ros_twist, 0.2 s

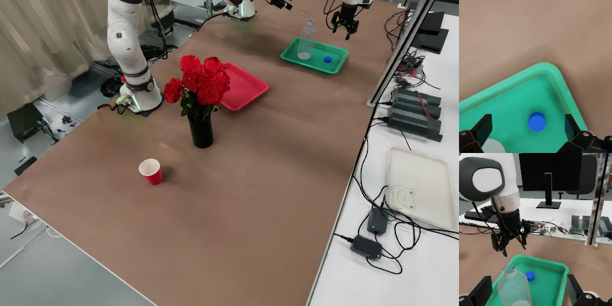R 459 117 314, 86 31 -40, 33 -94 -3, 88. L 702 297 126, 2 2 -100, 89 -46 1, 88. Camera 856 -1151 856, -32 51 -80, 87 50 -2

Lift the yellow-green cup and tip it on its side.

right_twist: {linear: {x: 0.027, y: -0.358, z: 0.091}, angular: {x: -0.12, y: 0.51, z: -0.66}}
right_gripper: {position: 0.088}
left_twist: {linear: {x: 0.020, y: 0.283, z: 0.074}, angular: {x: 0.17, y: -0.03, z: 1.14}}
left_gripper: {position: 0.087}
